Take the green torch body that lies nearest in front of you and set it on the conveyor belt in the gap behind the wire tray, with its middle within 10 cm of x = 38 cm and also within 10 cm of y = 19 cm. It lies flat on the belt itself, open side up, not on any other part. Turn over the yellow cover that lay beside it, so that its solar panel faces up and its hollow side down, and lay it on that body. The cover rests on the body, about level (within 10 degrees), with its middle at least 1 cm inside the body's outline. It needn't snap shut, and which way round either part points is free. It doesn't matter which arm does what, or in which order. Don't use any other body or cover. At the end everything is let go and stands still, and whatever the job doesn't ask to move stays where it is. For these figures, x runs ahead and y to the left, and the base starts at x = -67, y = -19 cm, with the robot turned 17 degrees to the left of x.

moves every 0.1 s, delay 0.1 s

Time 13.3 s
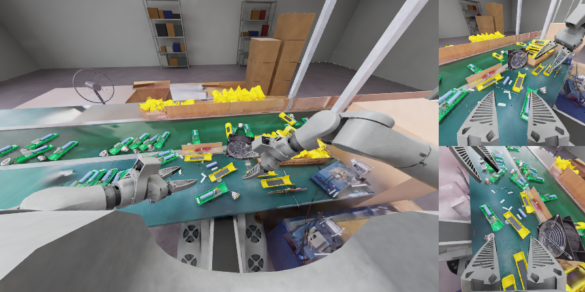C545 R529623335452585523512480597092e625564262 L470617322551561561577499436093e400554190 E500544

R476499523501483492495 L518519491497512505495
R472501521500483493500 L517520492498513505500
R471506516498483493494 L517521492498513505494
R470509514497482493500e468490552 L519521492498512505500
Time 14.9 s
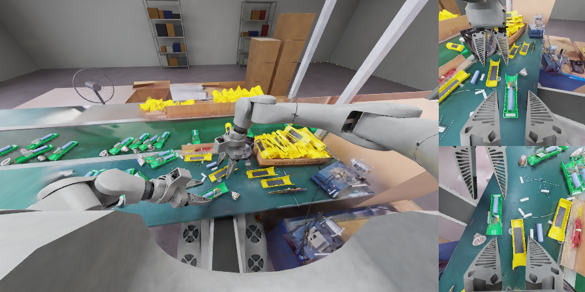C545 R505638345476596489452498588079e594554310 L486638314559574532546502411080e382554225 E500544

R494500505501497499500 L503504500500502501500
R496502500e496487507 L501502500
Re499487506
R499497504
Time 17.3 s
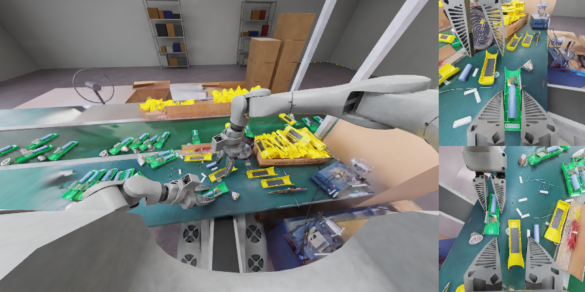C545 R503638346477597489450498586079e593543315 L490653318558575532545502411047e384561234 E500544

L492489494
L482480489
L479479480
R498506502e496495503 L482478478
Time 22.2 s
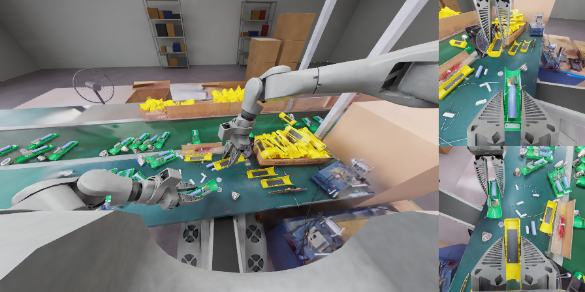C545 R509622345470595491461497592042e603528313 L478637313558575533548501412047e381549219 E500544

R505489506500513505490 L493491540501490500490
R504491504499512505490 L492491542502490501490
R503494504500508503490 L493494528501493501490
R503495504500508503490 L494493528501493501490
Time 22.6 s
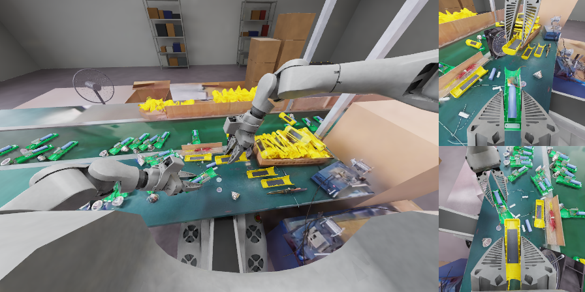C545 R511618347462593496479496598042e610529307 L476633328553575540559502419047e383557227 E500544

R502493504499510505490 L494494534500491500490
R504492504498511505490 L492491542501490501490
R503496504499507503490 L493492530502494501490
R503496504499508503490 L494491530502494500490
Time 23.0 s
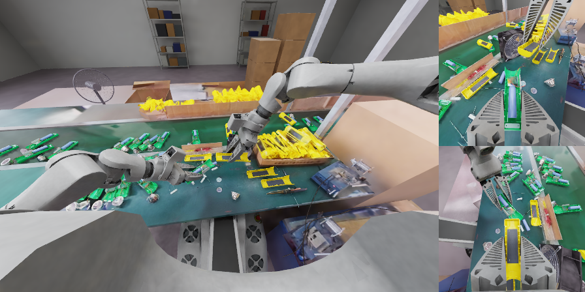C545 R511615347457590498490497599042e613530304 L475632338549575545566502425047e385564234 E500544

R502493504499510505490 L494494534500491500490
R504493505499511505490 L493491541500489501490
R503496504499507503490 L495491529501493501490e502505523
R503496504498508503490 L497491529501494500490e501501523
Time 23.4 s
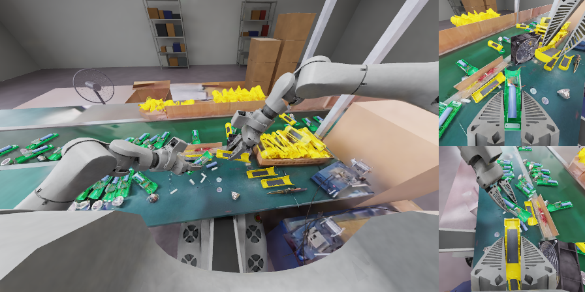C545 R512613348452588502502499600042e617531300 L475630349544575550574501433047e389572243 E500544

R502494505498510505490 L494495535501492501490
R505494506498511505490 L495492541501490501490
R504497504499507503490 L498493527501494500490
R503497505499507504490e505508491 L498494529501494500490
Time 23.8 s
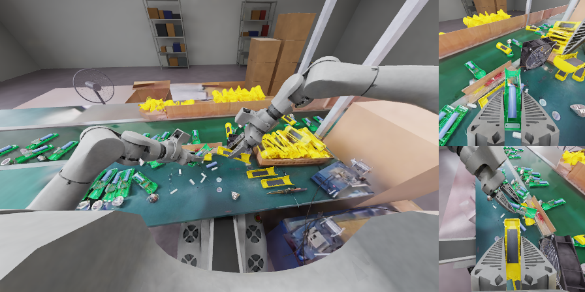C545 R512611350447584505515503599042e620533295 L474628362538575555581502441047e393575255 E500544

R502495505497509505490e507509488 L500497534500492500490
R505497503496511505490 L500495541501491500490
R505499504498507503490 L498494528501495501490
R504498504498507504490 L502496526501495500490e505497523
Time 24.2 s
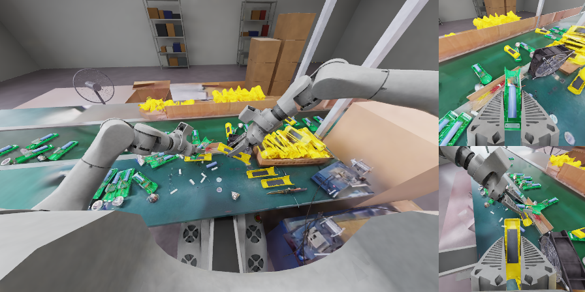C545 R513609351442581508526509596042e622535291 L475628374533575558586502449047e397577265 E500544

R502494505497509506490 L502499533501493501490e511499528
R504494507497510506490 L503497541501492500490
R503497506498506503490 L503494528501495500490
R503497506498507504490 L505496526501495500490
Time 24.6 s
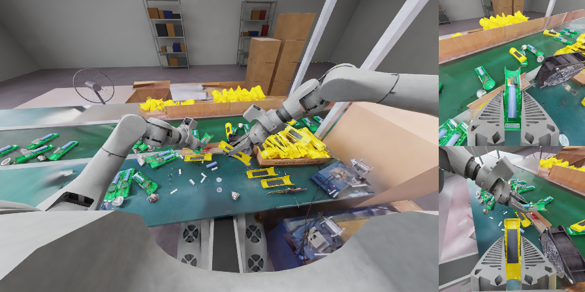C545 R514607351437577511535516592042e624536287 L477628386528574561590502456047e401577275 E500544

R502494507497509506490 L508502530500494500490e510492528
R504494508496510506490 L510502537500493500490e510488533
R503497507498506504490 L499495529501495500490
R504497507498507504490 L504495527501495500490
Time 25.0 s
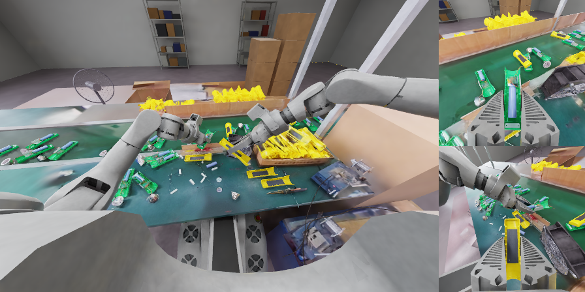C545 R514605353433573513542523588042e626536284 L480630395524575562593502462047e406576283 E500544

R503496507497509506490 L509502531500494500490
R504495508496510507490 L513502537501494500490e516488530
R503498505497506504490 L507498526501496500490e504485521
R504499506497506504490 L501497528501495500490
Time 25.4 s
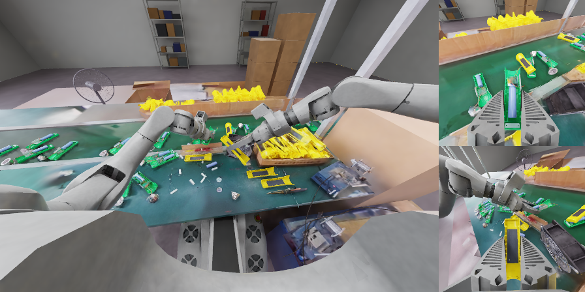C545 R514603354429568517549531582042e628537280 L485632405520575563595502468047e412574292 E500544

R504497506496508506490 L504503533501494500490
R505497507495509507490 L511506536501494500490
R505499507494509507490 L511510534501496500490
R505499508494510507490 L509515533501497500490
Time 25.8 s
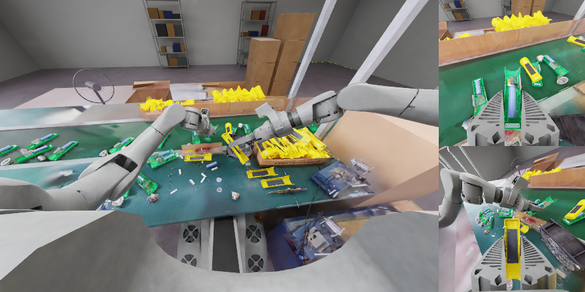C545 R514601356425562520553540575042e629538276 L488635417515575564597503475047e418571300 E500544

R505500507494509507490 L506516530
R505500507494508507490 L505518526
R504499506494508507490 L503519522
R503499505494507507490 L501518519
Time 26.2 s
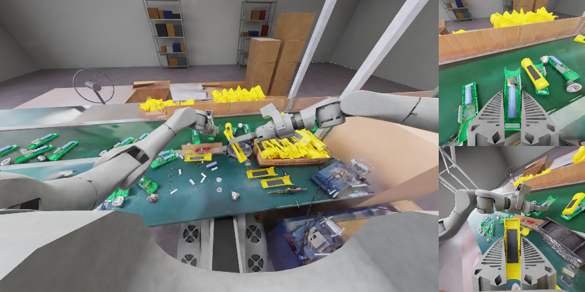C545 R515599359421556524556552564042e630538273 L491643427514575565597503476047e425568306 E500544

R504501504496505504490 L500512514
R503502502498502502490 L499510508
R502502501 L498511504
R502503500 L498511502
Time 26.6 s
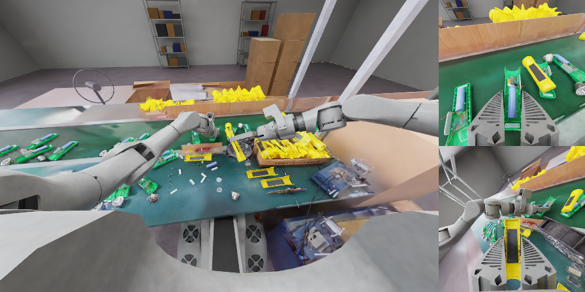C545 R516598360419552526556558559042e630539271 L492650431514575565597502476047e429566309 E500544

R501503500 L498509502
R501503500 L498508501
L498506501
L498505500
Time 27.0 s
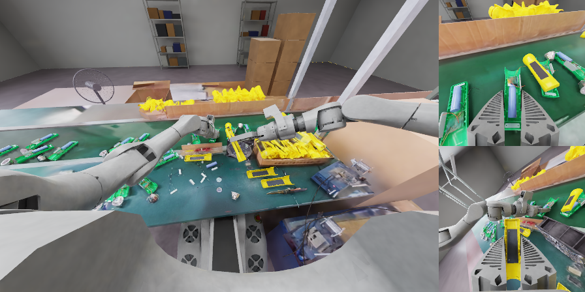C545 R516599360419552526556558558042e630539271 L492653431514574565597502477047e430566309 E500544

L498506500
L497506500
L497506501
L498504501
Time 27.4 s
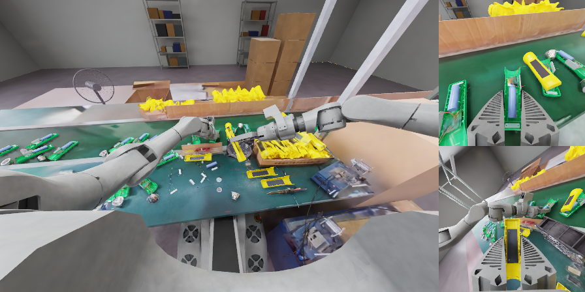C545 R516599360419553526556558558042e630539271 L492655431514574565597502477047e430567309 E500544

L498501501
L498500501
L498500501
L498500501
L498500501
hold
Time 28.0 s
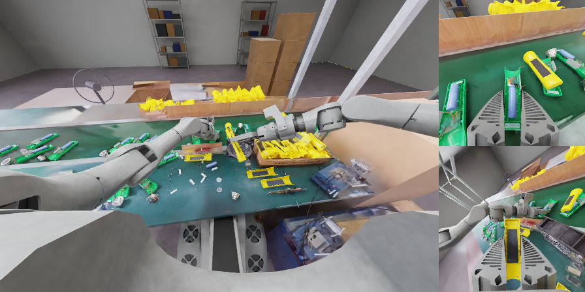C545 R516599360419553526556558558042e630539271 L492656431514574565597503477047e431567309 E500544

hold
hold
L499499500500499500530
L499499500500499500530
L500499500500500499527
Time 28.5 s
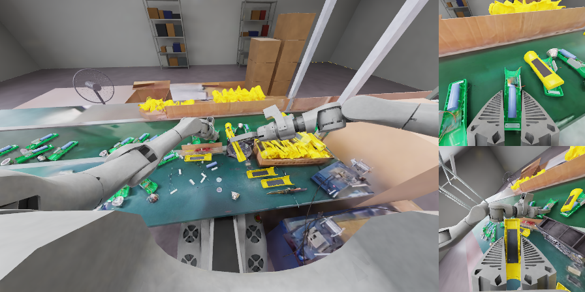C545 R516599360419553526556558558042e630539271 L491656431513574565597503477059e431567309 E500544

L501500500500500499506
hold
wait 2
R500497503496504504490 L499494495
R501495506493508509490 L498487491
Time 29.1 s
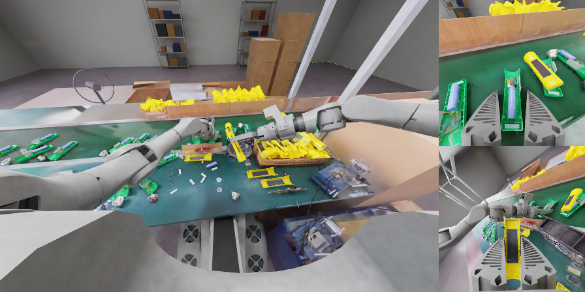C545 R516599360419552526556560557042e630539271 L492655431514574566597502477074e430567309 E500544

R503496508492509511490 L496479485
R504497508491508511490 L495473481499500499500
R503498505494505507490 L496481485
R501498504495504506490 L497482486498501498500
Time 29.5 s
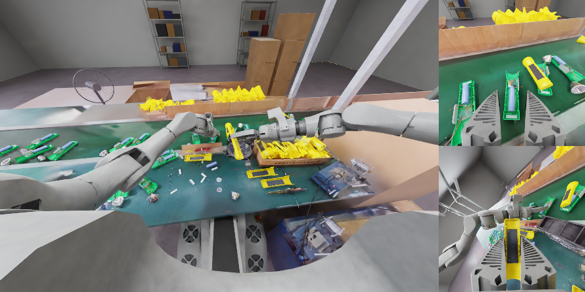C545 R517597363415543530552573545042e630540269 L490646427514574566598500478074e424569305 E500544

R500497505494505508490 L497474483497500495500
R501498506494506508490 L496469483498500495500
R501497506493505508490 L497473478497500493500
R502497506493505509490 L498474475496499490500
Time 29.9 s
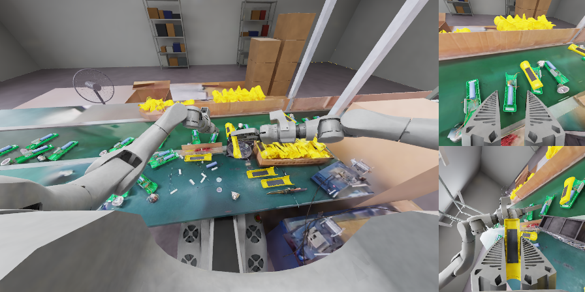C545 R517596365413536533546582533042e630542269 L490632420521575563597490479074e419571300 E500544

R501498505493504508490 L498479476496499490500
R501498506493505509490 L499482474496500489500
R501497506492505510490 L499480472495499487500
R501499505493504508490 L498487478496499491500
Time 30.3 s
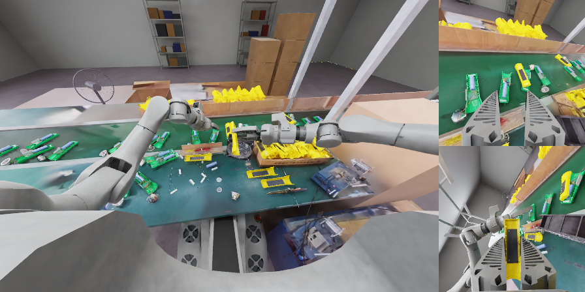C545 R518595368411528536537590522042e630543269 L489621410533573559594471483074e413574294 E500544

R500499505493503508490 L500488478496499491500e482498486
R500498506492503510490 L500481474495499487500e476494483
R500499504494503508490 L493485483497498491500
R500499504493503508490 L495486481497498491500
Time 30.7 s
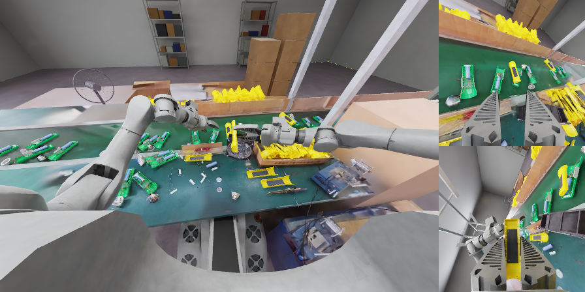C545 R518594370410521537528595513042e629545270 L490615402543571556589457486074e407574288 E500544

R501497507491503511490 L501481474495498487500e478494479
R500499505493502508490 L500488481496499490500e477488484
R499500504493502508490 L497490482496498491500
R500498506491503512490 L502483474495498487500
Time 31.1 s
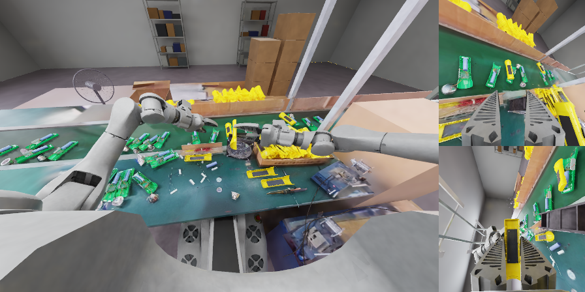C545 R519593373409513540514599501042e628548272 L490607393554565553580441491074e399572280 E500544

R500500504494501508490 L501490482497499491500e482491482
R499500504494501508490 L504493480496499490500e480488480
R499497508491502512490 L504485475495497486500
R499500504493501508490 L502492482497498491500
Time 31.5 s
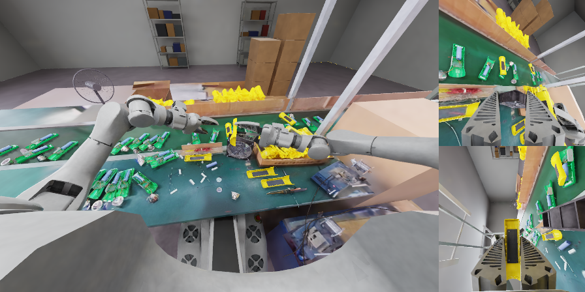C545 R520593376409503542500600491042e626551275 L492599385564557551568427496074e394570272 E500544

R499500504493501508490 L506495479496499491500e489494480
R500497507491502512490 L509486474495499486500e487494474
R499499504494501508490e493513504 L509487470494498484500
R498500500498500503490e497508500 L512491468493498483500
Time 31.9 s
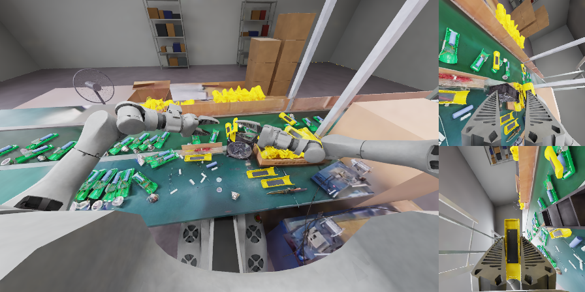C545 R520592378410497543489598483042e624554277 L494594377571549549556417501074e391570263 E500544

L515490467493498482500
L515489467493498482500
L519491471493498482500e507513468
L523492475493498483500e510515472
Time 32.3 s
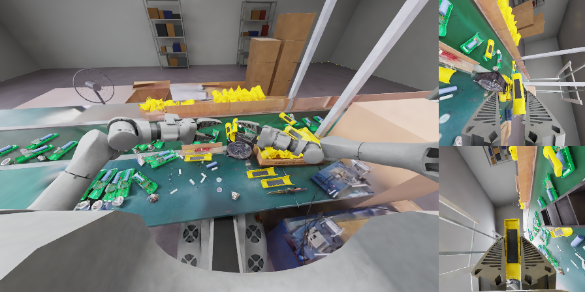C545 R519593378410497543487597482042e623556277 L499588365581535548534407510074e392575251 E500544

L526498491495498488500
L526503504497499492500
L522502511499499495500
L515500511500499496500
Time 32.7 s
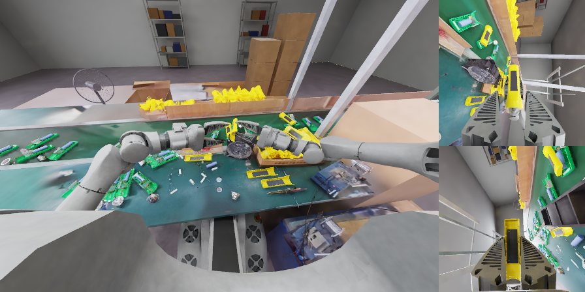C545 R519593378410496543487597481042e623556277 L509589362584525547519403517074e397581247 E500544

L512499509
L510501508
L509501507
L507500506
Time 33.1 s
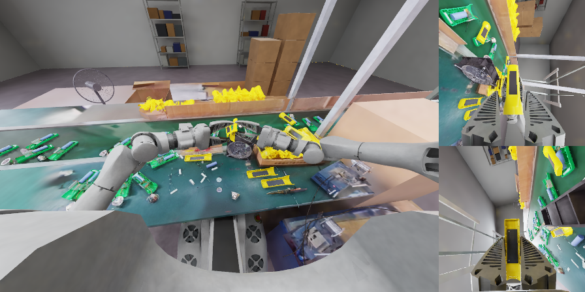C545 R519593378410496543487597481042e623556277 L514589365585523548516403518074e400584250 E500544

L506500505
L505501504
L505501504
L505500504
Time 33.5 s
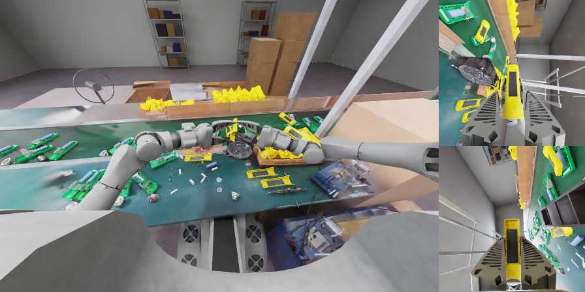C545 R519593378410496543487597481042e623556277 L516590366585523548516403517074e401585252 E500544

L505500504
L503501503
L501500502
hold
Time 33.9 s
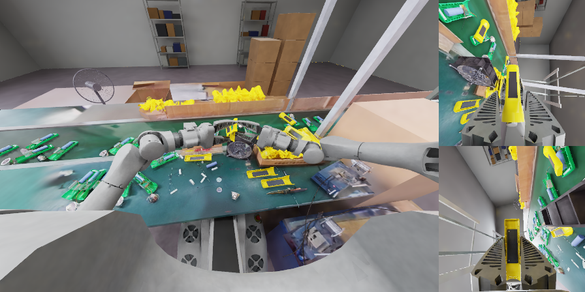C545 R519593378410496543487597481042e623556277 L518590368585523548516403517074e402585253 E500544

hold
hold
L501500500500500500460
L501500500500500500460
L501500500500500500460
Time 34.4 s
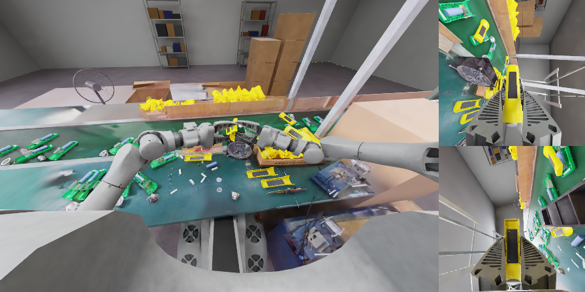C545 R519593378410496543487597481042e623556277 L518590368585523548516403517048e402585254 E500544

L500500500500500500461
L500500500500500500461
L500500500500500500461
R500500500500500500538
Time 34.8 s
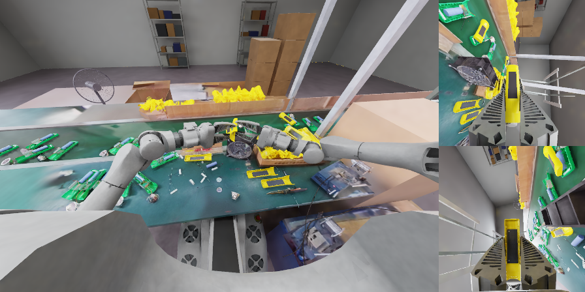C545 R519593378410496543487597481042e623556277 L518590368585523548516403517040e402585254 E500544

R500500500500500500538
R500500500500500500534
R500500500500500500508
hold
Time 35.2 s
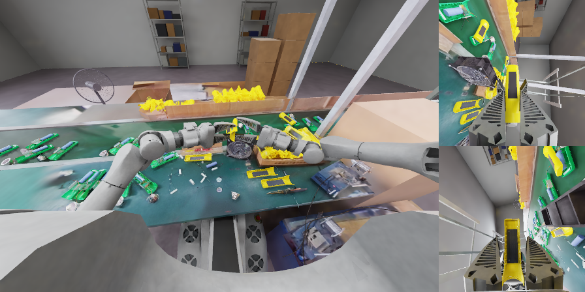C545 R519593378410496543487597481078e623555277 L518590368585523548516403517040e402585254 E500544

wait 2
R508499496 L488499502500500502490
R516499492 L477498505501500504490
R525499488 L470499511503501509490
R530499485 L469503514503502513490
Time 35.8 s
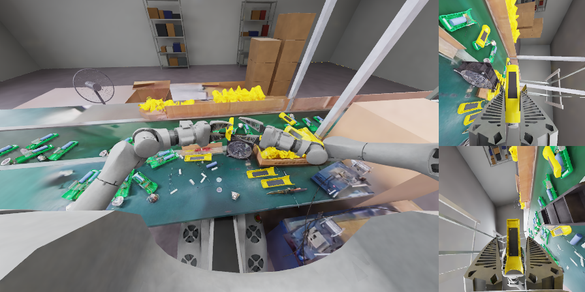C545 R523592376410496543487597481078e624554275 L512590370584526548520403517040e399583254 E500544

R523501489 L477500512503501510490
R524501489 L483502513504501511490
R530500485 L485506515504501515490
R523501489 L490503512504501511490
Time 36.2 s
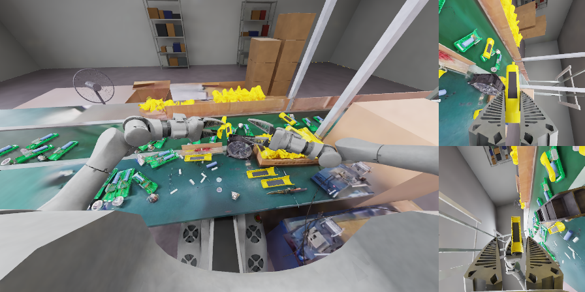C545 R533591371410496543486597482078e627552271 L503592375579538549536408513040e395577260 E500544

R510502496 L491502514504501511490
R502502498 L489508516504502515490e490477523
R500502499 L486506520506502518490e489472527
R500502499 L483505524506500519490
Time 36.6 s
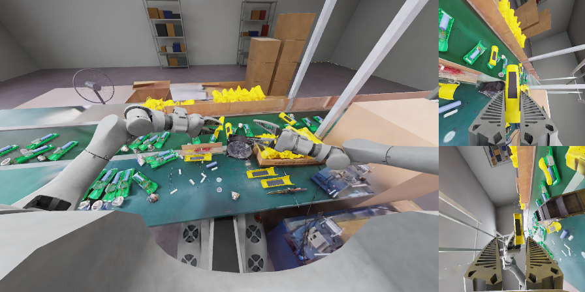C545 R537591370410496544487597481078e628551269 L500596380572550549553416507040e392570268 E500544

R500501499 L484505524506500518490
L486505524506501517490e497475527
L487509523506502518490e498473527
L483507528506500518490
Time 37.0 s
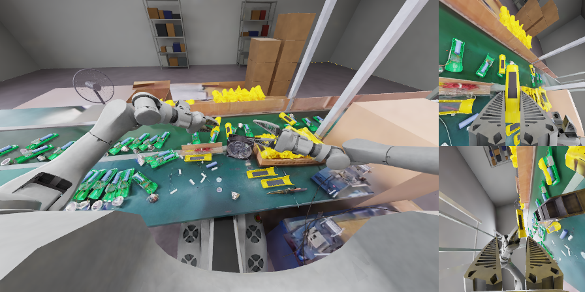C545 R538591370410496544487597481078e628551269 L495602388558563551573432501040e391562279 E500544

L485510528506500518490
L490513526506502517490
L492517525505502517490e510485526
L492520525505502517490e511485526
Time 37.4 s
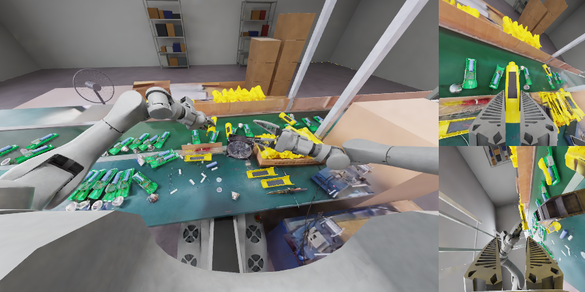C545 R537591370410496543487597481078e628551269 L490610398541572555588453496040e395558288 E500544

L491505521505500510490
L495509518504500509490
L495523519503501513490
L498519516502501510490e513494517
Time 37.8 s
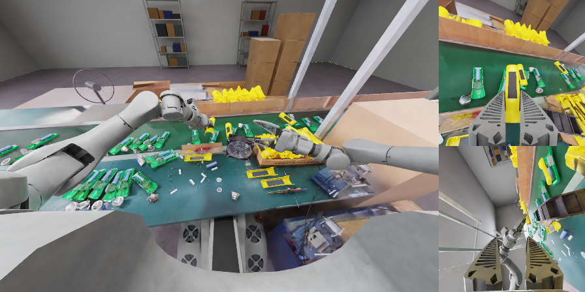C545 R537591370410496543487597481078e628551269 L486617406528575560595470493040e399555296 E500544

L498517518503501510490e513494517
L494517522505501511490
L498517518504501510490
L500510509501501506490
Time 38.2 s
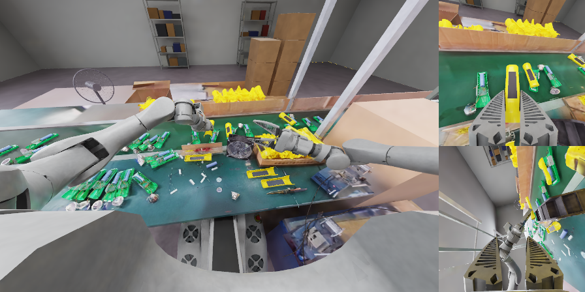C545 R537591370410496543487597481078e628551269 L484627413517576563599486491039e405554302 E500544

L501508507501501505490
L498510509502500505490
L499512508501500505490
L500508507501500504490e508496508
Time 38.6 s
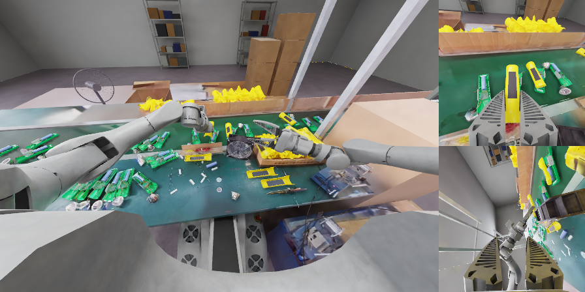C545 R537591370410496543487597481078e628551269 L484631417511576564599494490039e409555305 E500544

L500505506501501503490
L499501507501500502490
L499502506501500502490
L500504504501500502490
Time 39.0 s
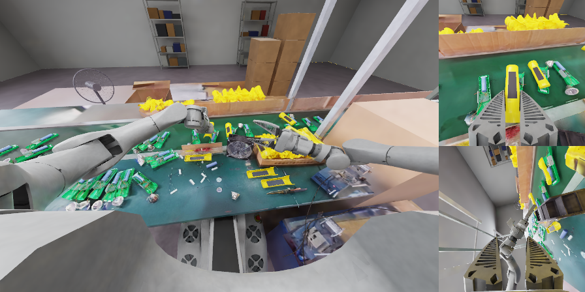C545 R537591370410496543487597481078e628551269 L483634419508576565599499489039e411554308 E500544

L499504503501500502490
L500503503501500502490
L500502503
L500501502
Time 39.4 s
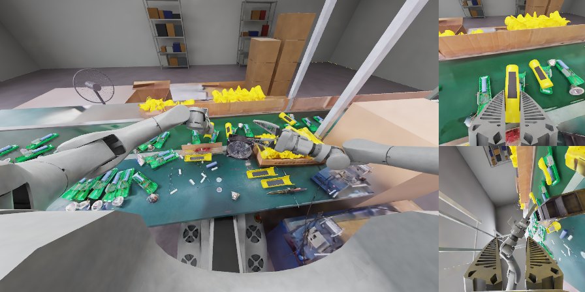C545 R537591370410496543487597481078e628551269 L483636420506575566599502489039e413554309 E500544

hold
hold
hold
L506504506
L512509512
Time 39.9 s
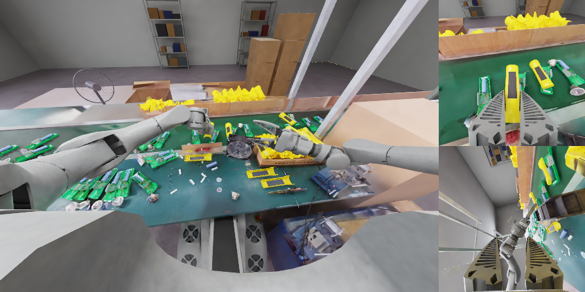C545 R537591370410496543487597481078e628551269 L483637421505575566599502489039e415555310 E500544

L518513516
L518513517
L517511515
L511506510
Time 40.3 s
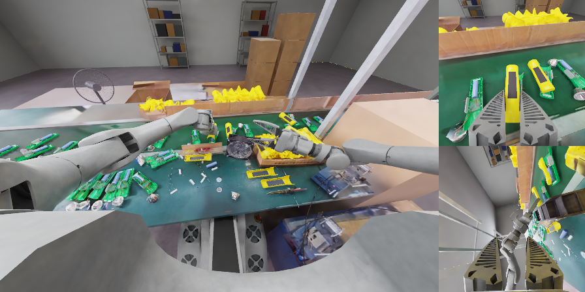C545 R537591370410496543487597481078e628551269 L489642427506575566599502489039e422555313 E500544

L506508504
L502511502
L501512500
L501511499
